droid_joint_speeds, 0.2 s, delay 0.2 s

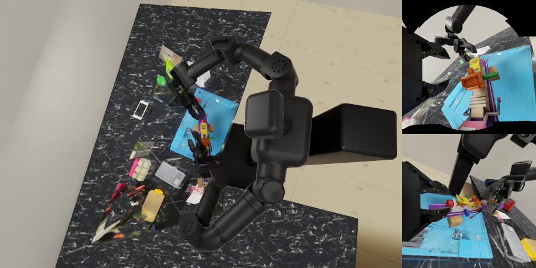R joints -58 -39 78 -76 -32 31 93, 321 -106 110, -69 52 -50, 67 22 -70, 40. L joints 89 129 29 -136 -61 46 -7, 342 24 154, 54 -69 -47, 15 63 -76, 65. Camera 245 211 1259, 4 -19 -98, -98 -21 0

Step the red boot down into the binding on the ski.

[-0.38, 0.00, 0.30, -0.39, -0.19, 0.01, -0.35, 0.62, -0.68, -0.56, -0.54, -0.33, -0.17, -0.49, -0.18, 0.40]
